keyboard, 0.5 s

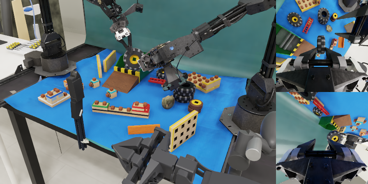R 69 343 841, -5 43 90, -88 41 -24, 46. L -31 340 905, 45 88 -16, 11 -23 -97, 31. Camera 546, 0 51 86, 100 0 0

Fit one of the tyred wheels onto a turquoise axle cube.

R> a49 r5 w5 i10 q9 l21 L> x31
